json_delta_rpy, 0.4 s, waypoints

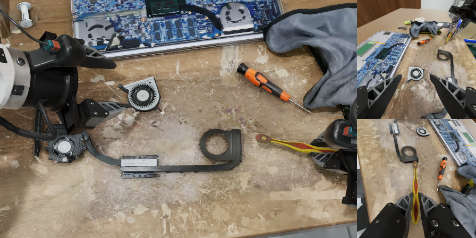R 345 -225 34, 37 38 -85, 89 -40 21, 12. L 481 50 64, 13 -74 -66, -99 -17 0, 66. Camera 106 19 790, 39 -7 -92, -17 -99 0

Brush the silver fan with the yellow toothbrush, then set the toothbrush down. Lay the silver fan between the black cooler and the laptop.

{"right": {"position": {"x": -8.8, "y": -7.1, "z": -13.3}, "rotation": {"roll": 0.4, "pitch": 0.2, "yaw": -1.4}, "grip": 0.00}, "left": {"position": {"x": 1.4, "y": 0.0, "z": 4.0}, "rotation": {"roll": -0.4, "pitch": -0.4, "yaw": 0.1}}}
